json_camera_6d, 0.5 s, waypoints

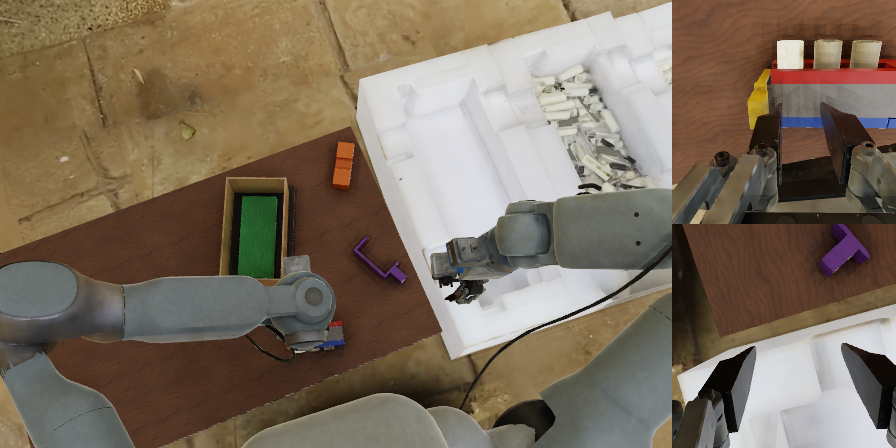R 206 111 1215, -26 32 91, -12 -95 30, 58. L -63 207 1205, -5 31 95, 99 -10 9, 25. Camera 1447, 0 -30 -95
{"right": {"position": [0.206, 0.111, 1.215], "rotation": [-0.958, 0.037, -0.283, -0.124, -0.946, 0.298], "gripper": 0.058}, "left": {"position": [-0.063, 0.207, 1.205], "rotation": [-0.122, -0.946, 0.300, 0.991, -0.101, 0.086], "gripper": 0.025}}

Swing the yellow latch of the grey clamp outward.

{"right": {"position": [0.205, 0.112, 1.215], "rotation": [-0.960, 0.038, -0.279, -0.124, -0.947, 0.297], "gripper": 0.058}, "left": {"position": [-0.062, 0.211, 1.217], "rotation": [-0.118, -0.946, 0.302, 0.992, -0.098, 0.083], "gripper": 0.024}}
